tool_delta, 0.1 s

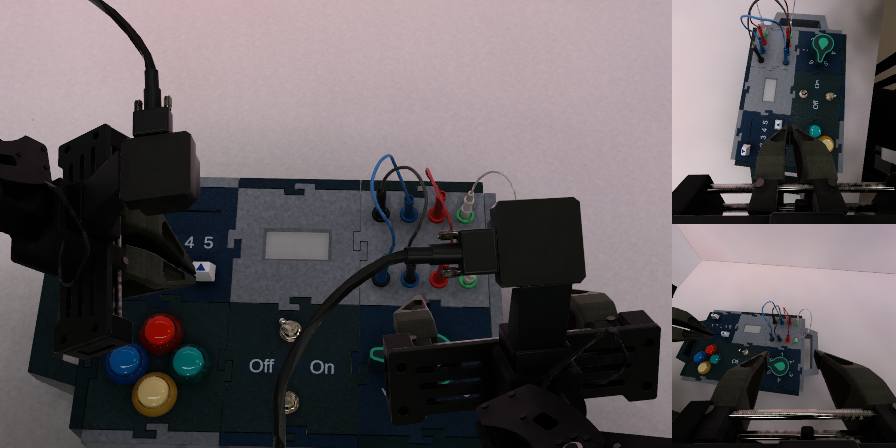R 94 562 215, -8 70 71, 99 1 11, 67. L -113 624 262, 53 85 6, 11 0 -99, 0. Camera 757, 0 90 44, 100 0 0

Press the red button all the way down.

R497499500500499499501 L485513499500499498500
